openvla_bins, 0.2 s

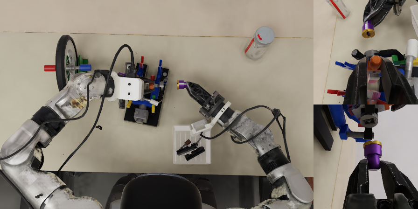R 84 -47 874, -74 -64 21, -6 -25 -97, 15. L -15 -43 844, 82 -4 56, -5 99 14, 12. Camera 938, 0 -25 -97

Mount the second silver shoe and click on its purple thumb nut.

125 129 132 128 124 129 0 128 128 128 128 128 128 0
